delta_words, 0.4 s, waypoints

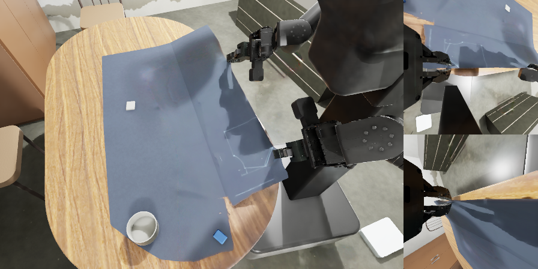R 134 643 864, -37 73 57, -93 -26 -27, 10. L 260 644 382, -14 89 44, 96 2 27, 9. Camera 749, 0 82 58, 100 -1 0

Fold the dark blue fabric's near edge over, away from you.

R left 46 up 78 near 16 tipaway 4 cw 2 tipleft 6 close 10 L left 43 up 75 near 16 tipaway 2 tipleft 3 close 9
